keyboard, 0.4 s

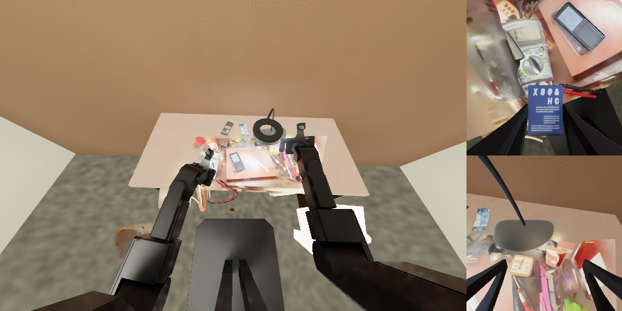R 293 512 387, 10 52 85, 99 -16 -2, 99. L -110 567 230, 16 91 39, 91 1 -41, 43. Base. Camera 683, 1 87 50, 100 -1 0

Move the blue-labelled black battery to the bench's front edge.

R> x1 L> d46 f14 w2 e6 x6
